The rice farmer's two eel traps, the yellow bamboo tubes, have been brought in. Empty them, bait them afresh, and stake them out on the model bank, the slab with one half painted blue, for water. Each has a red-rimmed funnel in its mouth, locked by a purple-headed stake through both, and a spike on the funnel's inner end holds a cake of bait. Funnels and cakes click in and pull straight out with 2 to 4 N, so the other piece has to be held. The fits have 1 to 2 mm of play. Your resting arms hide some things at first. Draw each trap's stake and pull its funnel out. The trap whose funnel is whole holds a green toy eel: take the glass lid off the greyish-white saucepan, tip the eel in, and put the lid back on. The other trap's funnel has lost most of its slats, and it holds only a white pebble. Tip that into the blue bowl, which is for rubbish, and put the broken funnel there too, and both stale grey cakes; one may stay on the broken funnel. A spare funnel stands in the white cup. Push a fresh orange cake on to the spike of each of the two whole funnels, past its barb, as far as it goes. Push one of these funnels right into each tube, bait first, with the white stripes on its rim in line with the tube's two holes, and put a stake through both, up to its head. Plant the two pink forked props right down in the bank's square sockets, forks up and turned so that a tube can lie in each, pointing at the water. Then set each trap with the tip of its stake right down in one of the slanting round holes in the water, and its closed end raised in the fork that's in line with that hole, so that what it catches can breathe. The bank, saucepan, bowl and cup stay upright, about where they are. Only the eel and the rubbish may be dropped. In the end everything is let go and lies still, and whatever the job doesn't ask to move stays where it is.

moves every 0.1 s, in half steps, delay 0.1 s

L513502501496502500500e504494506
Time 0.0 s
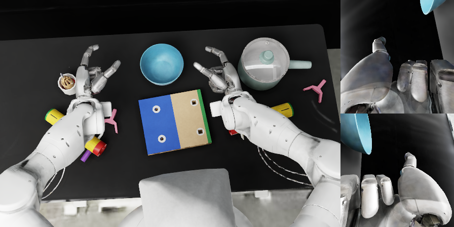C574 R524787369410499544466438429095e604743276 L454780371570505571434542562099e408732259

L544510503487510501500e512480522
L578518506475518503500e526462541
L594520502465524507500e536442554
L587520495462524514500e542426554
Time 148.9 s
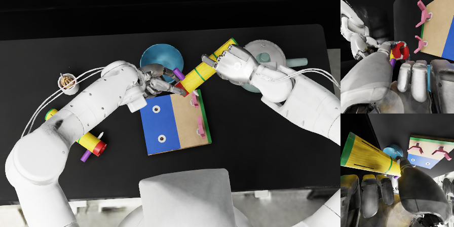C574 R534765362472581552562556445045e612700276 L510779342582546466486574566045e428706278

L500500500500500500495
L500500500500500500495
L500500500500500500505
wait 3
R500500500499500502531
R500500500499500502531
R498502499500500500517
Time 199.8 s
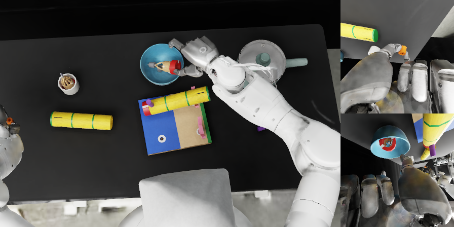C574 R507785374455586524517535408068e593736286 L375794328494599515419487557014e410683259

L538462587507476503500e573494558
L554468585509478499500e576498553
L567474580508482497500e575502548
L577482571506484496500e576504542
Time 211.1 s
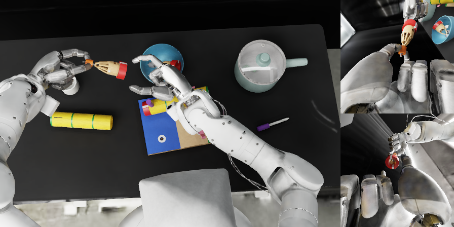C574 R477757347400497507493490401068e584765271 L447746352598511514483562576014e409683259

R509490499493504512500e496512488
R502498501
hold
hold
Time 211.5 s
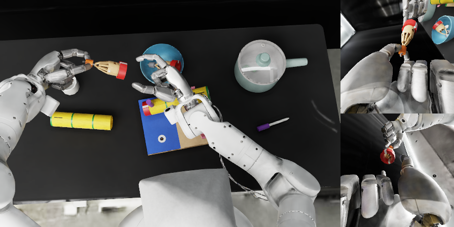C574 R478756347401492509492486401068e582768268 L447746352598511514483562576014e409683259

hold
R493502501499500502500
R485504505500498504500
R481504503
R483502504500498504500
R486502503
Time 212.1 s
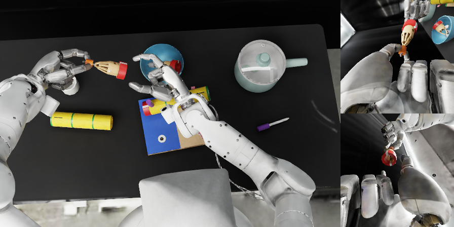C574 R475757348401490508493486401068e580768268 L447746352598511514483562576014e409683259

R491502501
R491500501
R488498502
R488496502
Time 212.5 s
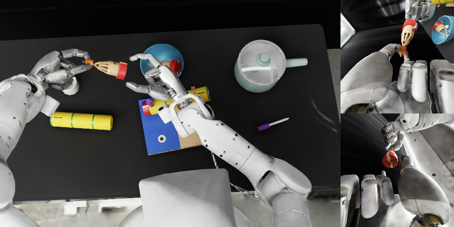C574 R472757348401489508494486401068e577768269 L447746352598511514483562576014e409683259

R491498501
R491498501
R493500501
R493498501
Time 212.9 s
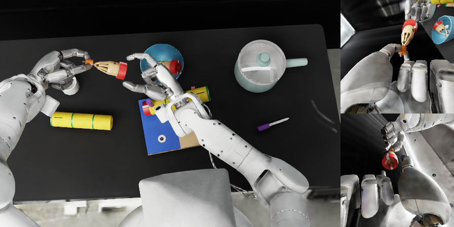C574 R471757349401489508494486401068e575768269 L447746352598511514483562576014e409683259

R491498501
R491498501
R493500501
R493500501
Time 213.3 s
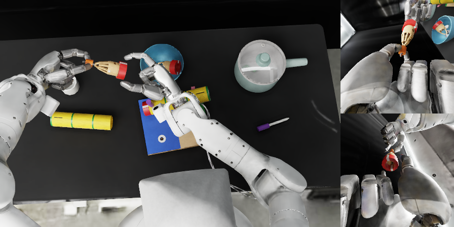C574 R469757349401489508494486401068e574768270 L447746352598511514483562576014e409683259

R493498501
R491498501
R491498501
R494498500
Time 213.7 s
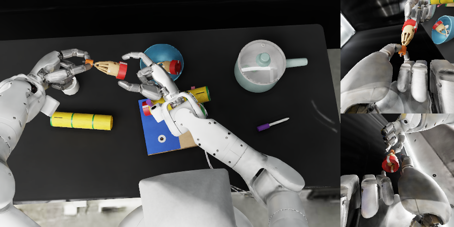C574 R468757349401489508494486401068e573768270 L447746352598511514483562576014e409683259

R498500499502500501467
R500500500502500501467
R500500500500500500487
hold
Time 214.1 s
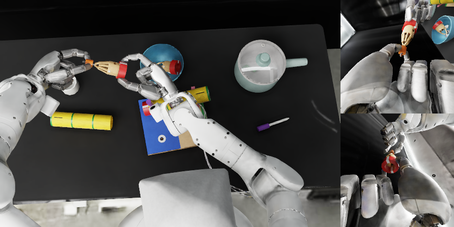C574 R467757349401488508494487401045e572768270 L447746352598511514483562576014e409683259

hold
hold
R500500500500500500506
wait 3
L500500500500500500540
L500500500500500500540
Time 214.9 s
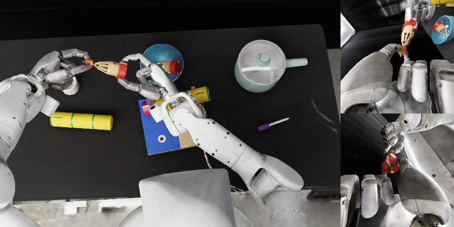C574 R467756349401488508494486401045e572768270 L447746352598511514483562576021e409683259

L500500500500500500540
L500500500500500500524
L500500500500500500513
hold
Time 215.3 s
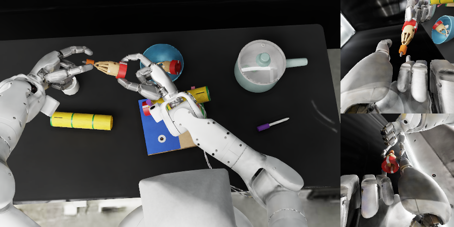C574 R467756349401488508494486401045e572768270 L447746352598511514483562576068e409683259

hold
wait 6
L501506498500502504500e502498501
L500528494498502514500e505498504
L499556487497504529500e508498508
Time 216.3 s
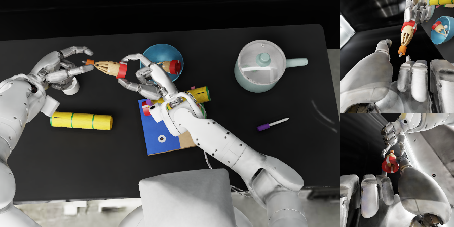C574 R467757349401488508494486401045e572768270 L447747352598513513481562577069e410683259

L494582478495508539500e511498509
L487598473495512548500e514500512
L478608465498514558500e517498516
L469608461502518564500e520496515
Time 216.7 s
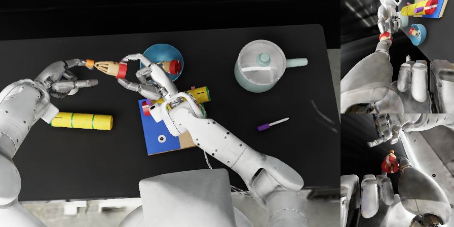C574 R467757349401488508494486401045e572768270 L445766347590544506468555577069e412683262

L459604459505524567500e521498517
L451596460507528566500e523500518
L450582464511532563500e525500519
L453568467514536560500e525500519
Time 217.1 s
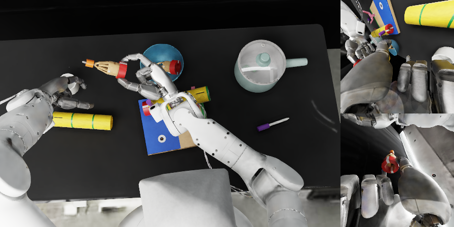C574 R467757349401488508494486401045e572768270 L433790337553585494462530588069e417683266

L458554472516540554500e525500517
L465540475518542546500e524500516
L474530479516540539500e522500514
L483522482515538532500e521502513
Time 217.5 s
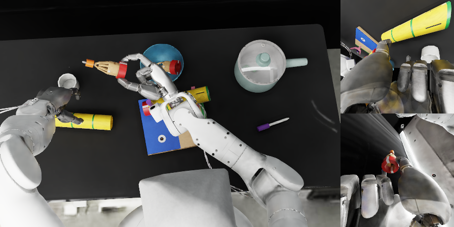C574 R467757349401488508494486401045e572768270 L425800332518598496484507599069e422683269

L491516485512536522500e519502512
L497512486508530516500e515502511
L500508489506522511500e510500506
L500504494504512506500e507500503
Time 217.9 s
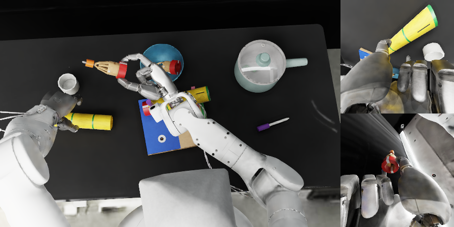C574 R467757349401488508494486401045e572768270 L424802329504600501506499600069e425683271

Le504500502
hold
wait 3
L500512500
L500524500
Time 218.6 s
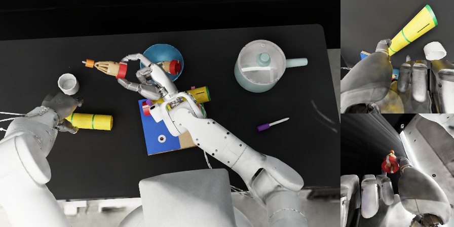C574 R467757349401488508494486401045e572768270 L424803329503600501508499600069e426684272

L500528500
L500528500
L502524501
L502524501
